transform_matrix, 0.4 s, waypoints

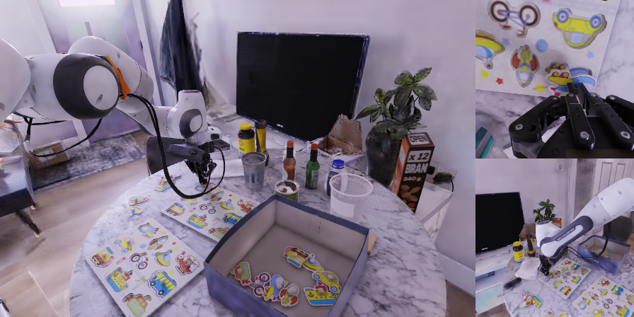R 704 258 41, 0 0 -100, -20 98 0, 12. Camera 147 -421 599, 66 58 -48, 64 -77 -6
matrix: -0.980 -0.200 0.000 0.704 -0.200 0.980 0.002 0.258 -0.001 0.002 -1.000 0.041; gripper: 0.012

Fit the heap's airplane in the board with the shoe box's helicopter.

matrix: -0.979 -0.204 0.000 0.699 -0.204 0.979 0.002 0.256 0.000 0.002 -1.000 0.036; gripper: 0.000
